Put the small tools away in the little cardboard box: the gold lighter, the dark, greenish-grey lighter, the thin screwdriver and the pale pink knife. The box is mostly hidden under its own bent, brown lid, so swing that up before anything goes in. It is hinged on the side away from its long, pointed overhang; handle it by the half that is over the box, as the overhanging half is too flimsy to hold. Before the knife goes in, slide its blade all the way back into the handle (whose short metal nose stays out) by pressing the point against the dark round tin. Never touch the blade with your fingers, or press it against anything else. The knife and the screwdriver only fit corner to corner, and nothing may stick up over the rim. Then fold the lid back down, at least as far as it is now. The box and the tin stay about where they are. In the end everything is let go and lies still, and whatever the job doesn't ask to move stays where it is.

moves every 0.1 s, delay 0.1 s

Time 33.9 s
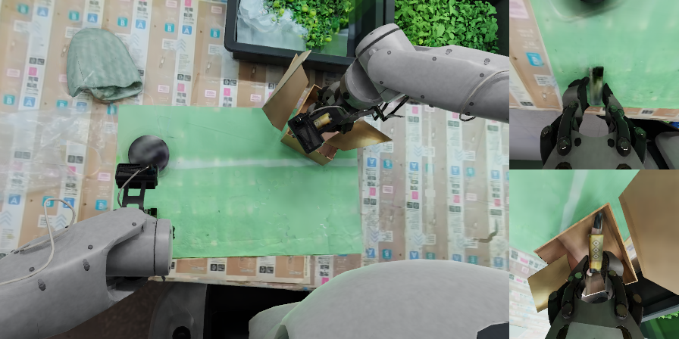C577 R563708315483598490447499585024e628602284 L481713261499599513600501499022e424609224

R500481500 L541465523502514501490
R501461500e509468505 L557475531502519501490
R517452501e524458501 L568479535502521500490
R537455500 L565480536502521501490e538531550
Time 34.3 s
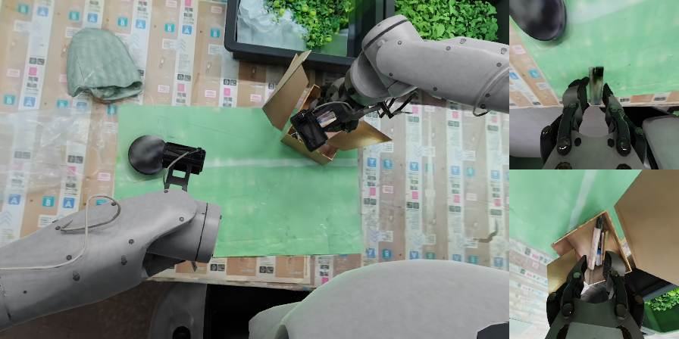C577 R567694314483598489446500584030e636594282 L505701272501599514596503471022e433616239

R556469496501501499512 L563483539502521501490e544526548
R563480493501501500512 L563485540502520500490
R568487491500501500522 L560487544503520501490
R567487491500501500516e545482467 L558489546503520502490
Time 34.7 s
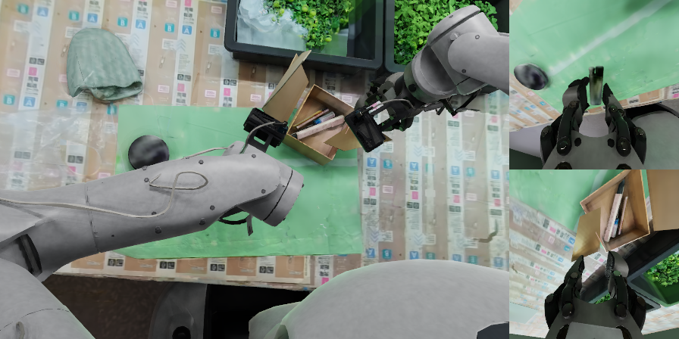C577 R588687311483598490445499584047e651585275 L527697285503599514584505446022e450622256

R567486491500502500524e541483464 L556492548503520502490
R567485492500502499517 L556494548502520501490
R564486492500502500523 L553495548502519501490e555484534
R563486492500501500516 L551496549503518501490e556480530
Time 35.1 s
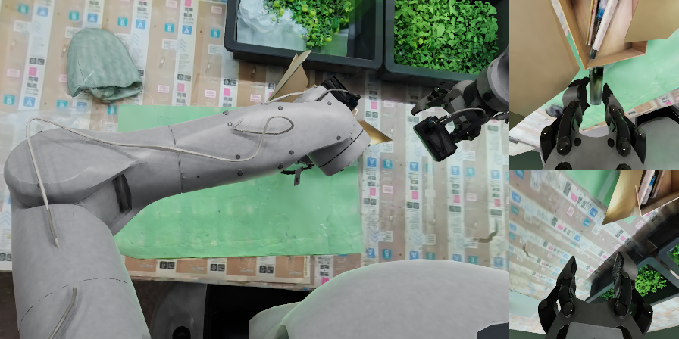C577 R617681306483598489446500584079e667578260 L553695306507599515561508421022e474620271

R552488495501501500509 L540496543503515502490
R540490497 L531497532502511501490
R521495498e505491490 L516498517501505501490
R508498500e500494498 L504498506
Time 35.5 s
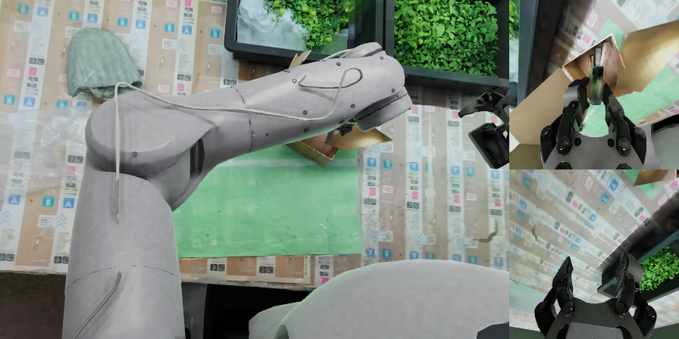C577 R630678305483598490446499584084e671573253 L563694316508598516549511414022e486616277

R502499501
hold
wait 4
L503513499494495499490
L506525499488490499490
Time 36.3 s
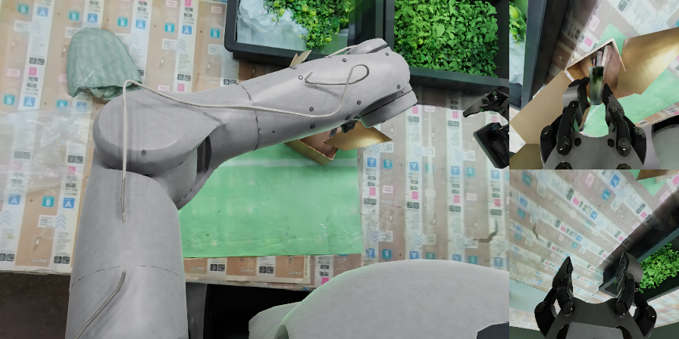C577 R631678305483598490446499584084e671572253 L563696316507599513552508415022e489617277

L504528499491492499490
L502524499497497499490
L501519498
L501515498
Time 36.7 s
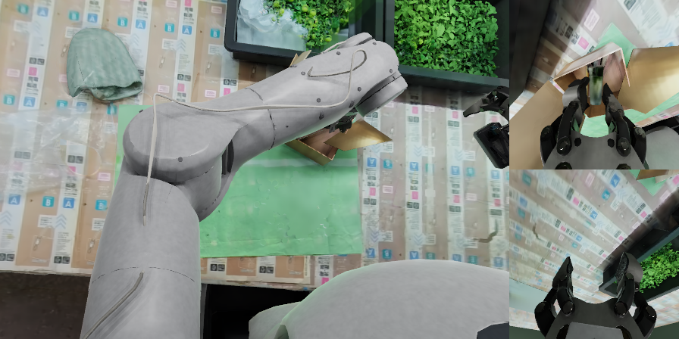C577 R631678305483598491446499584084e671572253 L564705316507600506557501418022e495619275

L501508498
L500503498
hold
hold
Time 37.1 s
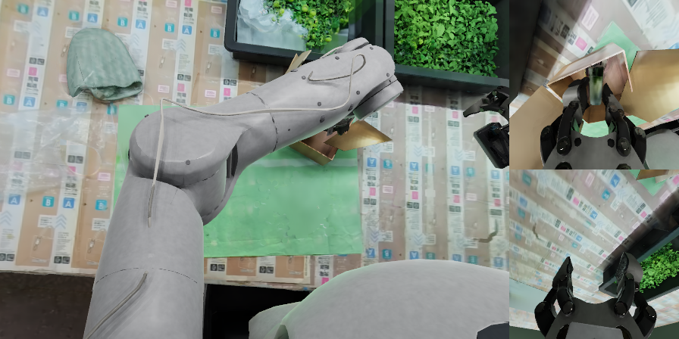C577 R631678305483598491446499584084e671572253 L565707316507600506557501418022e495620274

L500501499501500500514
L500501499501500500507
L500480499501501499505
L499458499502502497500
L484454486510507485500
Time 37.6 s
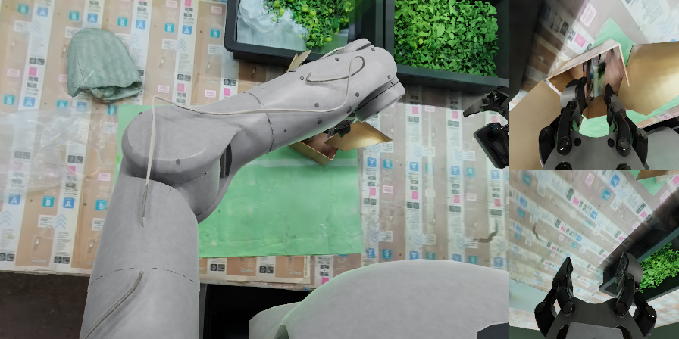C577 R631678305483598491446499584084e671572253 L564697315512599509555501417029e480619271

L467464470516512474500
L447478455516514469495e371501446
L441484448515514468495e380490424
L433491466512512470489
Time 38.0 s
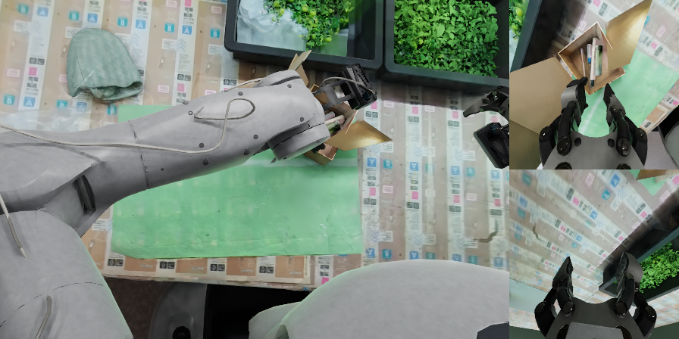C577 R631678305483598491446499584084e671572253 L546688300557579523537501407023e447615257

L435493487510511472491
L451496500506505484495
L459499518505506484492
L478495519504506485492
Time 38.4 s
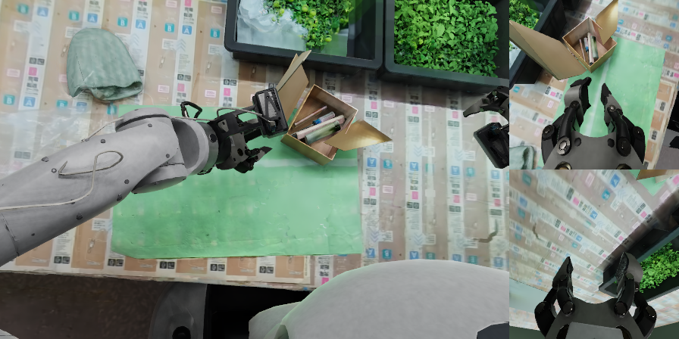C577 R631678305483598491446499584084e671572253 L531684300581556519523500403014e430609242

L465501532504503486495
L479496520504506485500
L496503539502501492492
L525501550502503493492
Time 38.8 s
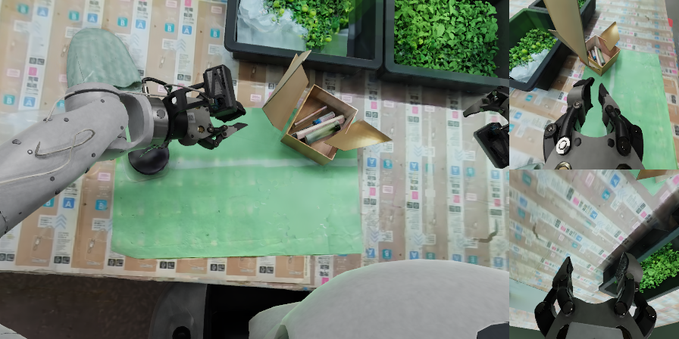C577 R631678305483598491446499584084e671572253 L522685311590541517519499402001e434613246

L534497548503502495500e538524532
L530500535e530516523
L517500517
L506499506
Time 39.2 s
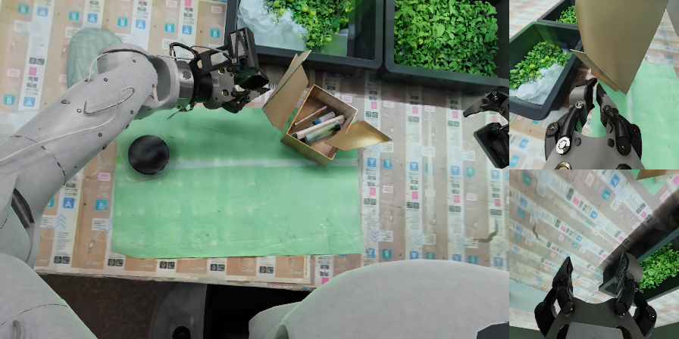C577 R631678305483598491446499584084e671572253 L534685325592536516517500401000e444619255

hold
hold
hold
L508492495
L516485489
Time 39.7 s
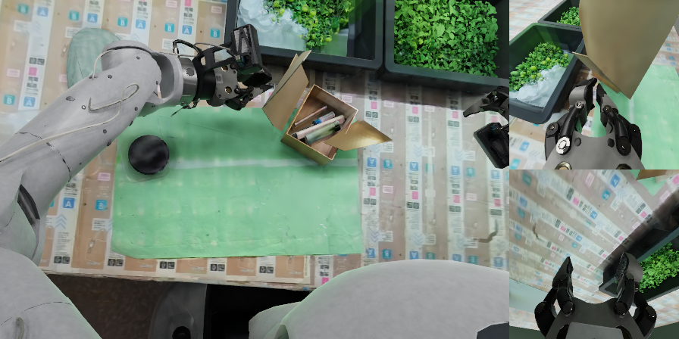C577 R631678305483598491446499584084e671572253 L535684325591537516518500402000e444619255

L523484485499500504500
L526488484498500510500
L530489483498501512500
L531491483499501512500
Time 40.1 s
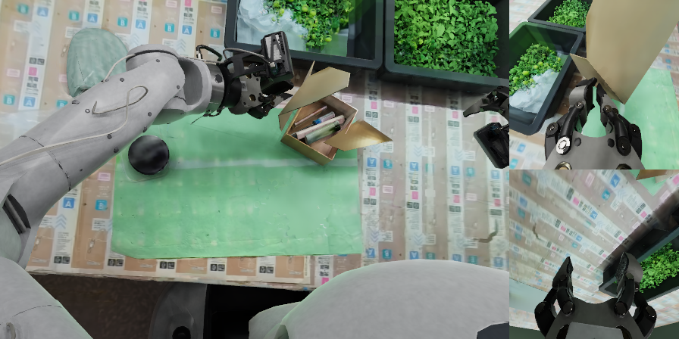C577 R631678305483598491446499584084e671572253 L544680319585550516519500402000e443617255

L532499482498501511500
L532503482498501510500
L530510484498501511500
L529513484498501511500
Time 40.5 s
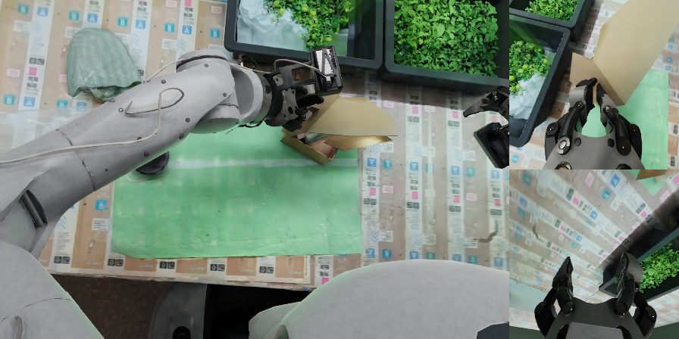C577 R631678305483598491446499584084e671572253 L556683313575564515519500402000e448618259

L524515487498501510500
L519516489498501509500e521512507
L512514494499501506500e516511503
L509510496499500504500
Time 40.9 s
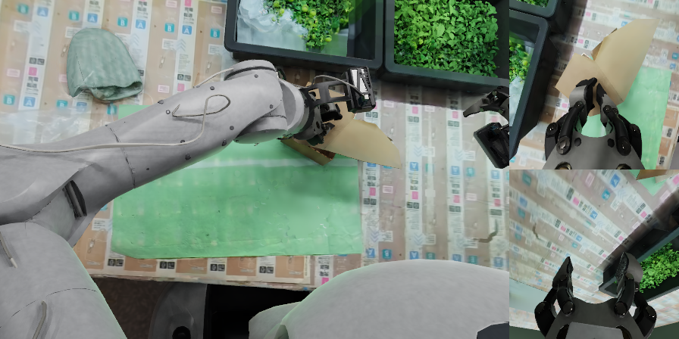C577 R631678305483598490446499584084e671572253 L564690308566575512517500402000e455621263

L503506499
L502502499
hold
hold
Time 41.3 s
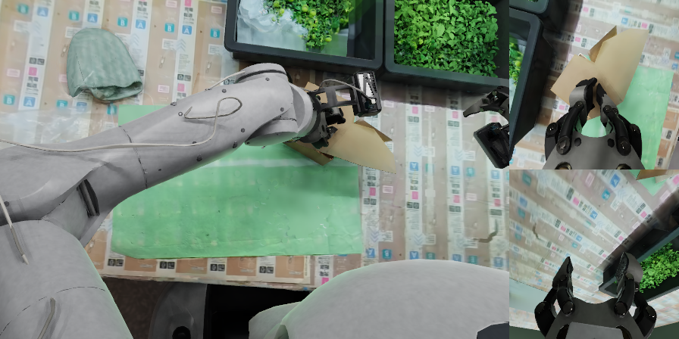C577 R631678305483598490446499584084e671572253 L565691308564576512518500402000e457622263

hold
L501501499
L501503499
L501503499
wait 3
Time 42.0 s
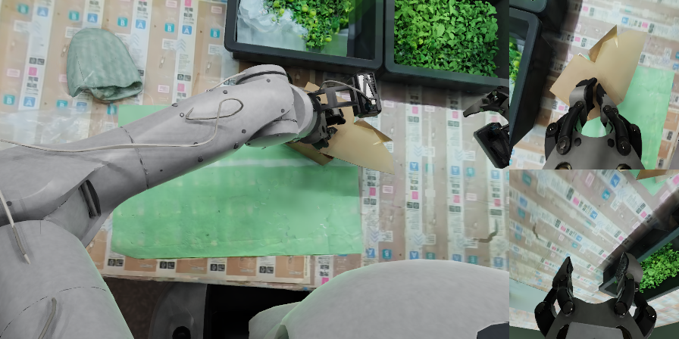C577 R631678305483598490446499584084e671572253 L565691308564576512518500402000e456622263

L489487500
L478475502
L461470500501500501524
L451472494501500501524
L447476491500499500540
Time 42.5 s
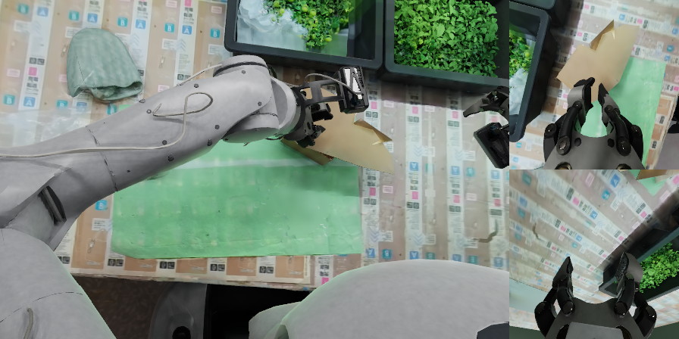C577 R631678305483598491446499584084e671572253 L548681305564576511517500402026e444615257

L449478491500499500532e462482468
L459482493501500500532e472486472
L469487493500499500518
L484492496500499500508
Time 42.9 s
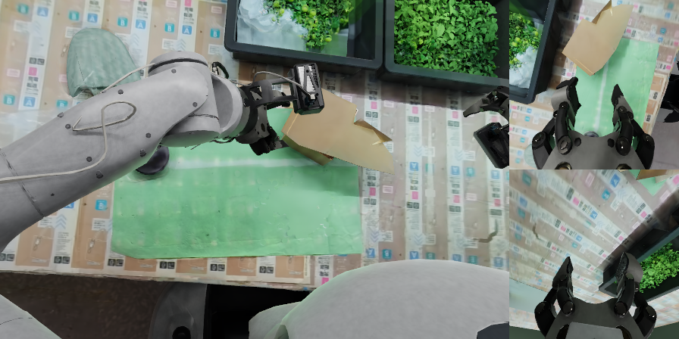C577 R631678305483598491446499584084e671572253 L534675302564576512518500402063e434610249

L495497499
hold
hold
hold
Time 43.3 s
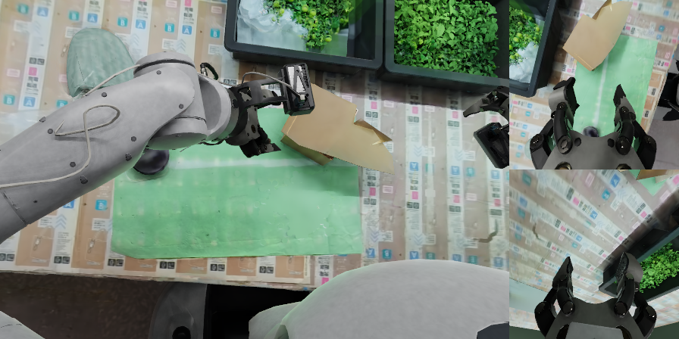C577 R631678305483598491446499584084e671572253 L532674302564576512518500402064e432608247

hold
hold
hold
hold
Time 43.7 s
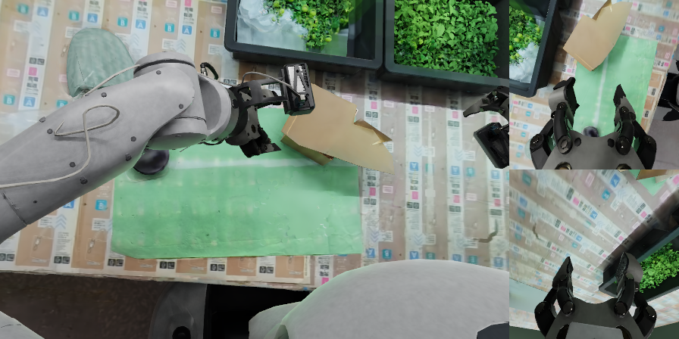C577 R631678305483598491446499584084e671572253 L532674302564576512518500402064e432608247

hold
hold
hold
hold
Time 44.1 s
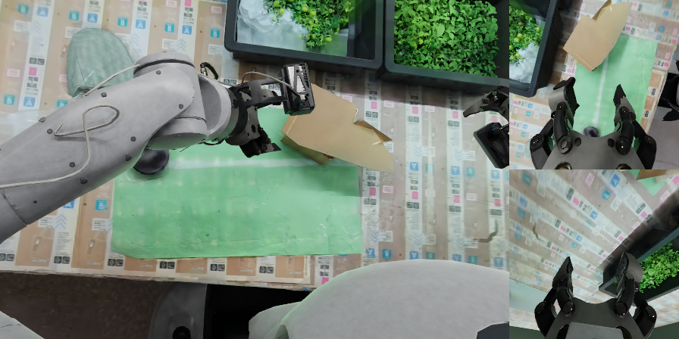C577 R631678305483598491446499584084e671572253 L532674302564576512518500402064e432608247

hold
hold
hold
hold
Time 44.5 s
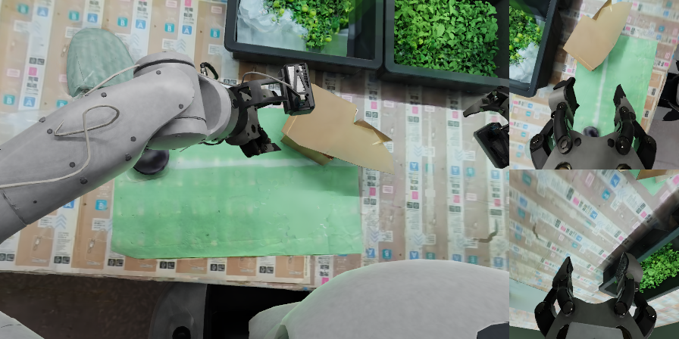C577 R631678305483598491446499584084e671572253 L532674302564576512518500402064e432608247

done
